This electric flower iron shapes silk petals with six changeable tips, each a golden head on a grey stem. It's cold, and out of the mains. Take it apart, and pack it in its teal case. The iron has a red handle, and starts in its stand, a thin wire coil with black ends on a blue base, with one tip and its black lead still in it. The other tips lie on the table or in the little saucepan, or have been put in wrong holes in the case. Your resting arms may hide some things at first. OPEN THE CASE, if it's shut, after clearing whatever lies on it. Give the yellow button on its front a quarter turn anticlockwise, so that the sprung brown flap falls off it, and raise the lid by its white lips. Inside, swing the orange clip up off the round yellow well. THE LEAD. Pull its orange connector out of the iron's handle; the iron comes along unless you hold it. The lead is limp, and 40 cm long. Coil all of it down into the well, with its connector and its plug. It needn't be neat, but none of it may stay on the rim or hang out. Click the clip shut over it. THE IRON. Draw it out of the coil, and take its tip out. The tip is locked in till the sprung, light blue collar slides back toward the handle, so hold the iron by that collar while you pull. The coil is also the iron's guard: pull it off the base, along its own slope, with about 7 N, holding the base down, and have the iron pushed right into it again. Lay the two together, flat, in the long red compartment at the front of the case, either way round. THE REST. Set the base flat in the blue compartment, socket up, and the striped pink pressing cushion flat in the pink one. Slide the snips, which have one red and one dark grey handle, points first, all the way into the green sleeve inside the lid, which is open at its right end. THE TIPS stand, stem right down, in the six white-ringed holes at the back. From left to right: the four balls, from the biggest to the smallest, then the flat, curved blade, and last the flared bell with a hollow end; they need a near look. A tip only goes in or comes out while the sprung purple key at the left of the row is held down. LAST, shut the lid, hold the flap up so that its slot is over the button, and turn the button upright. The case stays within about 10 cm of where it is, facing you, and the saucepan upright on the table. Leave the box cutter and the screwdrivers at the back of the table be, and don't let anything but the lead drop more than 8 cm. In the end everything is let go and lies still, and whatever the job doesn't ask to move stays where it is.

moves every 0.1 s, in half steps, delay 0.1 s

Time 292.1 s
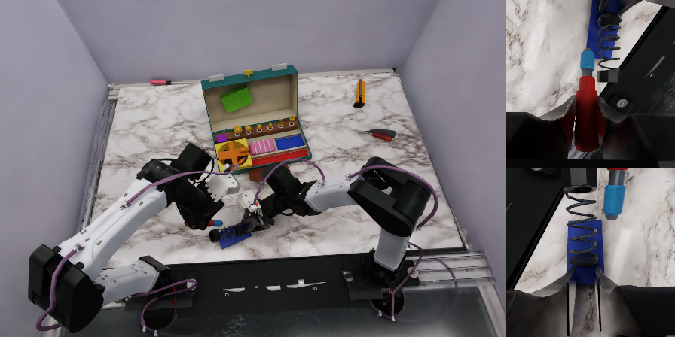C561 R489715321417541462458500591022 L465695319534594502554482417026

L503500512
L503500512
L503500512
L501498510
L501496508
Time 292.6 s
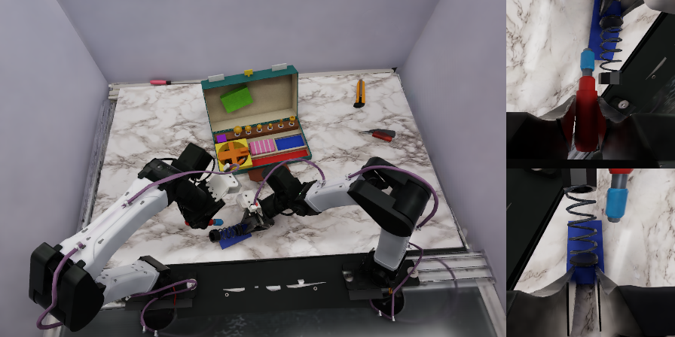C561 R489715321417541462458500591022 L465695320534594503554483417026

L500496504
L500496504
L502496504
L502496502
L502496502
L502496502
L502496502
L502496502
L502496502
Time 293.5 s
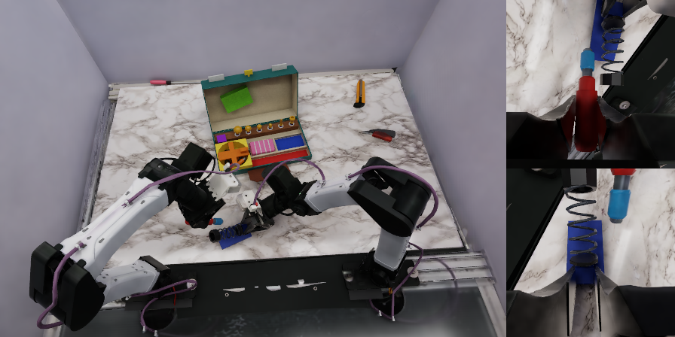C561 R489715321417541462458500591022 L465695320533594503554484417026

hold
hold
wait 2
R518502499500498500490 L496492504510512495490
R536502500500494500490 L492486507517524489490
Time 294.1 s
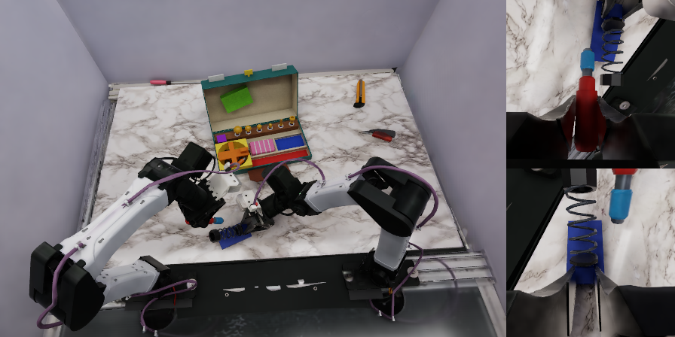C561 R490715321417541462458500591022 L466695321534594504554484417026

R551502507502496500490 L489476513527534482490
R557500514504500500490 L487470513533540478490
R550498529504514498490 L487474515533542476490
R539496542504526498490 L491478515533546476490
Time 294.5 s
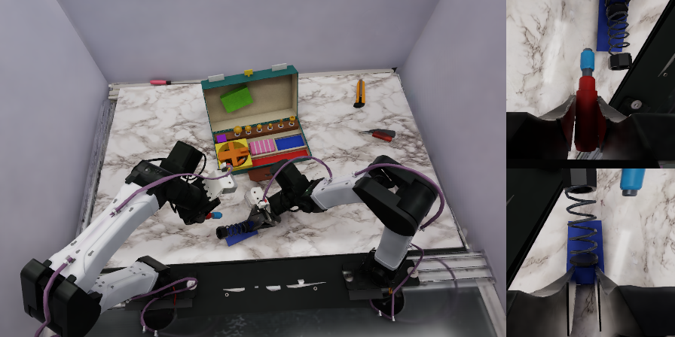C561 R495715324416539463459500591022 L464691323540591512542493410026

R525494550504536498490 L493486518533546476490
R514492561504542498490 L495490520533544476490
R503492554506536498490 L503498512525536480490
R498492558506536498490 L505506512521528483490
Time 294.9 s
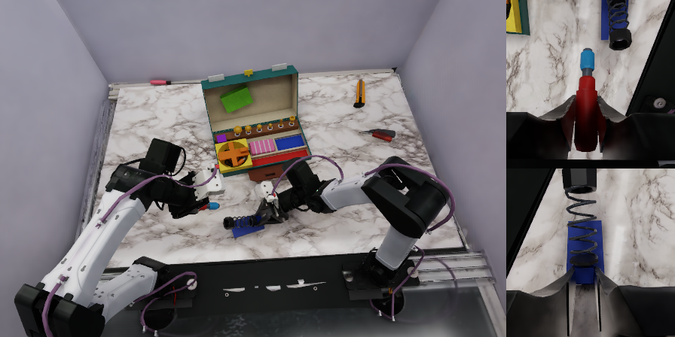C561 R500715328412539473471501596022 L461687328551584519528505404026

R496492556506536500490 L507510512515520485490
R497492552506532500490 L503512512513514487490
R499496544506526500490 L502518506505506490490
R500498534506520498490 L506526498497504492490
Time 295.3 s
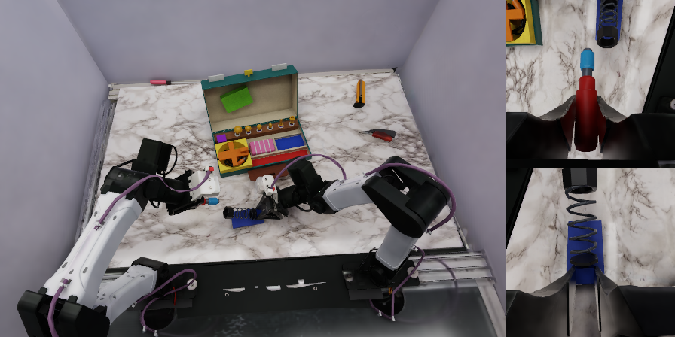C561 R500715333410540484483502599022 L460686331555580522521512403026

R502502526506516498490 L505530492492500495490
R501504520506512498490 L505526490492500495490
R501502518508510497490 L509528491492500495490
R499502520508510497490 L513530491492500495490
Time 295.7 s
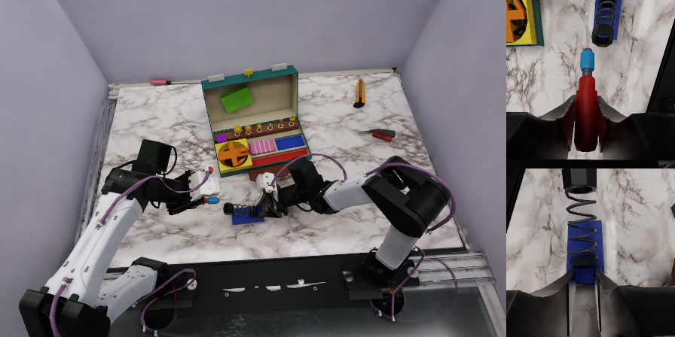C561 R500715335409540487487503599022 L460688331556580523521513403026

R499502520508510497490 L517532491492500495490
R499502518508510497490 L515530491494500496490
R499502518508508497490 L511526491494500496490
R501502516506508498490 L505522492494498496490
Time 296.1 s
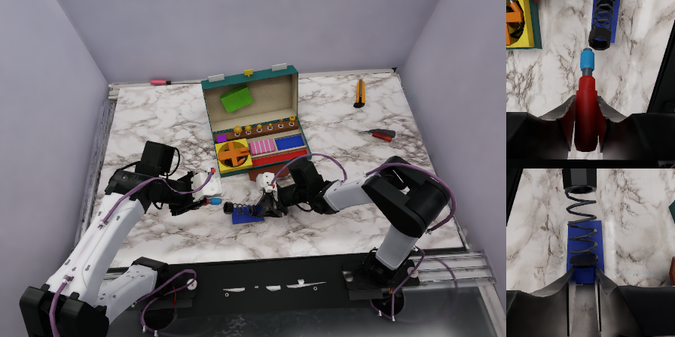C561 R500715336409540488488502599022 L461689331557579522521512403026

R501500510504506500490 L501520492494498498490
R500500506 L501522492494498498490
L499522490494500498490
L499518492494500498490
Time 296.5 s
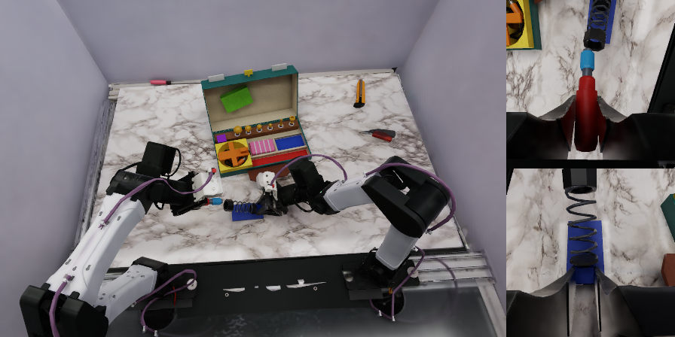C561 R500715337409541492491500600022 L462690331557579522521512403026

L502508496
hold
hold
hold
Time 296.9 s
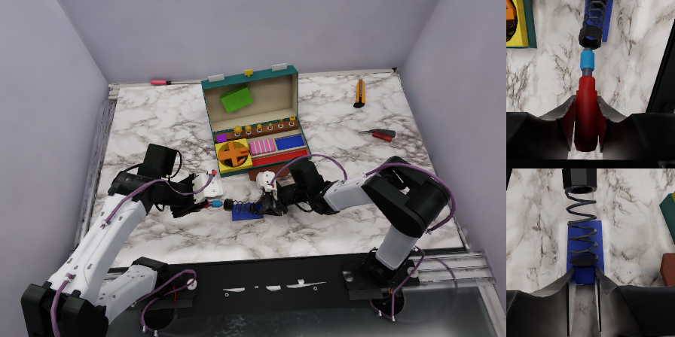C561 R500715337409541492492500600022 L462692331556580521522511403026

hold
hold
hold
hold
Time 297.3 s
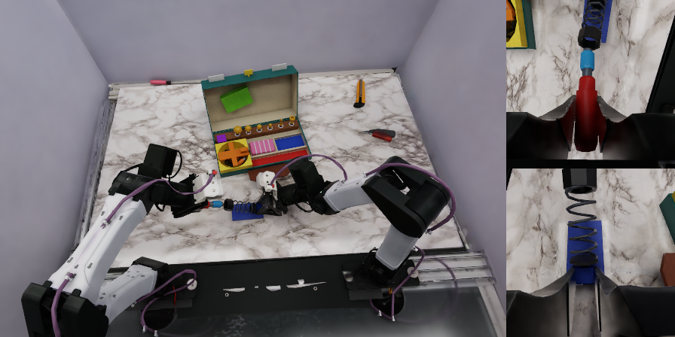C561 R500715337409541492492500600022 L462692330557579521521510403026

hold
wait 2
L502504502496500502490
L504506506494502502490
L509506507492504503490
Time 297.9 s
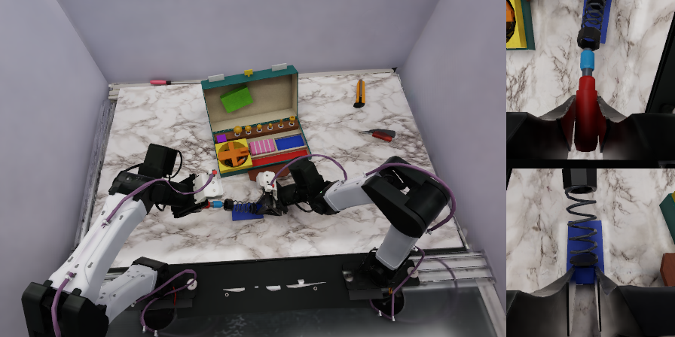C561 R500715337409541492492500600022 L462692330557580519521509403026

L511502509494504502490
L515494511498506502490
L517488515500508500490
L521486519500508500490
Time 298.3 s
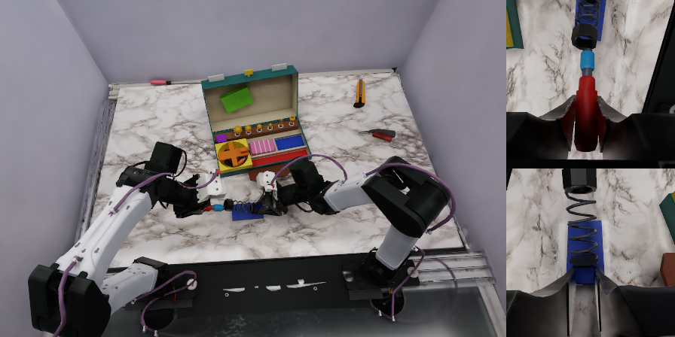C561 R500715337409541493492500600022 L463696330556582513520502402026

L525490518500510500490
L529492518498512500490
L533496518498512500490
R490494499502496500490 L531496516500512498490
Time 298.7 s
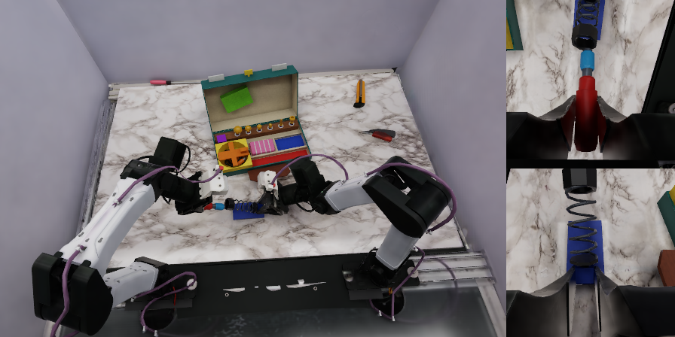C561 R501715338409541493493500600022 L463695331554584510519499402026

R482488499504496502490 L531498514504510496490
R474482500506494504490 L529498512506510494490
R464478502506492506490 L529498512506510494490
R454474503509490507490 L529498512505510492490
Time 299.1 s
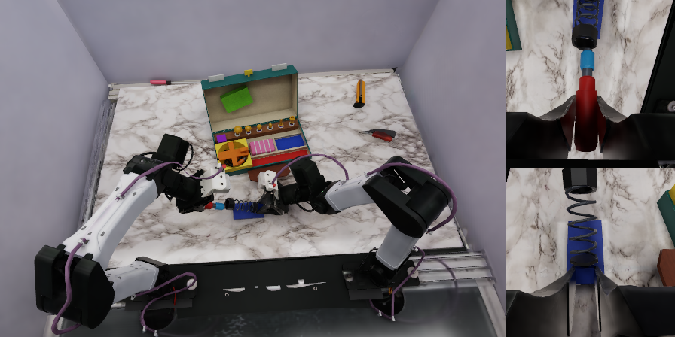C561 R501715338409541493493500600022 L464695332553585508518498402026

R446468503511488509490 L529498512505510492490
R436464504511486511490 L529498512505510492490
R430460505513486513490 L529498510505510492490
R428458505513486513490 L531498510503510492490
